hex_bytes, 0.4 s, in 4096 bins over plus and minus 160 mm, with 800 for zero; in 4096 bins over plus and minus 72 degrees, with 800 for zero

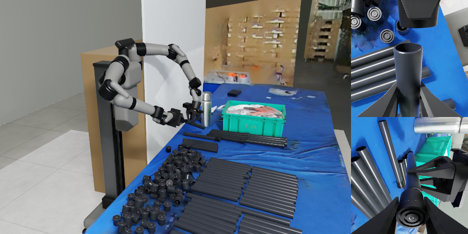R 36 651 1723, 55 46 70, 29 -89 36, 30. L 92 687 1780, -29 89 -36, -77 0 63, 24. Camera 826, 0 34 94, 100 0 0

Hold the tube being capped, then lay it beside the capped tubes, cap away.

7D382486C7FC8017FCCC9800800800800800800E29
